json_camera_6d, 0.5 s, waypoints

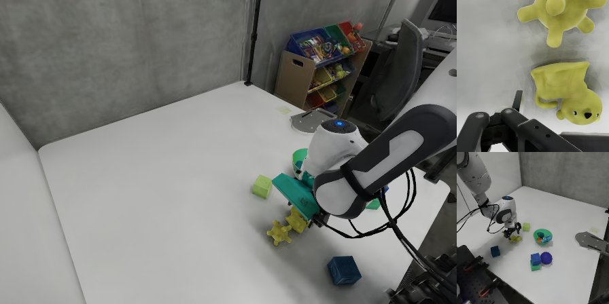R 226 199 702, -3 75 66, -49 -59 64, 88. Camera 655, 4 -75 -67
{"arm": {"position": [0.226, 0.199, 0.702], "rotation": [-0.871, 0.302, -0.388, -0.490, -0.587, 0.644], "gripper": 0.088}}

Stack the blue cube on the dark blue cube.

{"arm": {"position": [0.292, 0.124, 0.669], "rotation": [-0.672, 0.477, -0.567, -0.740, -0.463, 0.487], "gripper": 0.088}}
